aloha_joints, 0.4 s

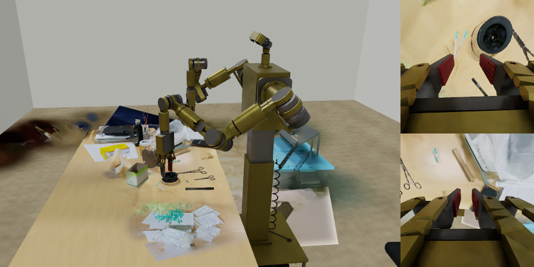R joints -33 78 -149 118 69 -123 -93, 361 -248 198, 0 0 -100, 8 -100 0, 21. L joints -141 -100 139 -69 -34 109 -14, 522 182 84, -1 -1 -100, -64 -77 1, 47. Camera 527 1774 862, -10 -93 -34, -99 11 0
[-2.457, -1.740, 2.420, -1.208, -0.590, 1.910, -0.241, 0.57, -0.572, 1.369, -2.608, 2.066, 1.201, -2.150, -1.622, 0.25]

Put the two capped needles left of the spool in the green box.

[-2.508, -1.793, 2.461, -0.934, -0.601, 1.723, 0.137, 0.58, -0.572, 1.369, -2.608, 2.066, 1.201, -2.150, -1.622, 0.29]
